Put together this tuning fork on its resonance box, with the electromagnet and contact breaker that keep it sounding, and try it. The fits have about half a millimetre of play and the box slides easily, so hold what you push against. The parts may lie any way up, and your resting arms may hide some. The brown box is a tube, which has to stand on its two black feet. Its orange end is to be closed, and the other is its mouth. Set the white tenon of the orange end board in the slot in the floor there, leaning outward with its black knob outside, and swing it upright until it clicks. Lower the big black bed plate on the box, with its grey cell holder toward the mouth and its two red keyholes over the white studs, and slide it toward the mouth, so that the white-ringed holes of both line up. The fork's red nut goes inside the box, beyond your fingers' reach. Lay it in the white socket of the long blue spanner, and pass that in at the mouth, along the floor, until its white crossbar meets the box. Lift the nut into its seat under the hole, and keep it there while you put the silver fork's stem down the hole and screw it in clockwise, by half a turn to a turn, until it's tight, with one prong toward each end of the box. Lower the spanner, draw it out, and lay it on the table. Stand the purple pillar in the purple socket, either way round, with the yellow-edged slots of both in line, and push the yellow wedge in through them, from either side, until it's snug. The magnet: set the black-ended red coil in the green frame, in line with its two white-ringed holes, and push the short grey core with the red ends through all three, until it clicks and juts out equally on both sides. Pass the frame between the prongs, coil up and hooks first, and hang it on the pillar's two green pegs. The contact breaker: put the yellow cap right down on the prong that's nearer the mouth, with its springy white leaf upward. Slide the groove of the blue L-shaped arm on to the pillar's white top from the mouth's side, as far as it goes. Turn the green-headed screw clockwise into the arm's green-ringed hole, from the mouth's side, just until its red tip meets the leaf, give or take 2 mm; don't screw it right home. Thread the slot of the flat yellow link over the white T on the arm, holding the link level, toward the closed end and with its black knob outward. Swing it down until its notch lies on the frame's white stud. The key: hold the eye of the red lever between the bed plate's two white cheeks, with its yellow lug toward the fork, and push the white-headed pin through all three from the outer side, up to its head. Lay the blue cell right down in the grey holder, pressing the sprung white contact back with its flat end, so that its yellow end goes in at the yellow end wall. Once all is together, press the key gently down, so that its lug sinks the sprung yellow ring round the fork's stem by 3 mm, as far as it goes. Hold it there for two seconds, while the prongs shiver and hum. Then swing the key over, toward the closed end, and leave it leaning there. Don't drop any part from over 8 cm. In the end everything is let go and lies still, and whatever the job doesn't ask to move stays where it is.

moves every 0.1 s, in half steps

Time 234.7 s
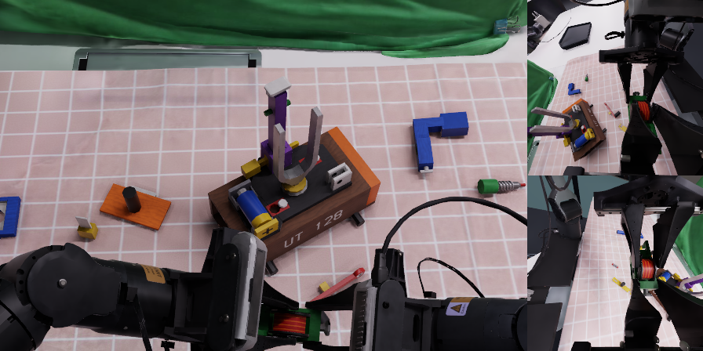C560 R510662299422558523510476596032 L506655298581558506488526404022

L498516504
L498514502
L498512502
L498512502
